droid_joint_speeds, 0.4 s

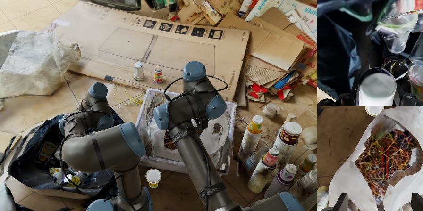R joints -55 -72 -95 -103 85 263, 378 -114 398, 5 -5 -100, 74 67 0, 88. L joints -57 -96 -122 -36 113 122, 455 444 147, 0 44 -90, -100 -7 -4, 50. Camera -342 -108 1419, 60 11 -79, 19 -98 0

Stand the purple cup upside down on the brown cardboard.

[0.00, 0.00, 0.00, 0.00, 0.00, 0.00, 0.00, -0.04, -0.02, 0.58, -0.61, -0.26, -0.26, 0.43]
